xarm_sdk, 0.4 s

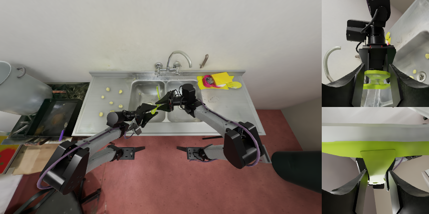R 277 15 379, 4 98 -20, -52 -15 -84, 36. L 234 30 406, 0 -99 17, -53 -14 -84, 40. Camera 62 -2 883, 38 0 -93, 0 -100 0
right.set_servo_cartesian([277.4, 14.8, 378.9, -103.4, 30.0, -9.0])
right.set_gripper_position(349)
left.set_servo_cartesian([234.1, 30.3, 405.9, -78.8, -31.3, 174.0])
left.set_gripper_position(390)

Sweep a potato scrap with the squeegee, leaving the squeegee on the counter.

right.set_servo_cartesian([277.8, 14.9, 379.4, -103.3, 30.3, -9.1])
right.set_gripper_position(0)
left.set_servo_cartesian([233.4, 30.0, 404.5, -79.1, -31.8, 173.8])
left.set_gripper_position(0)
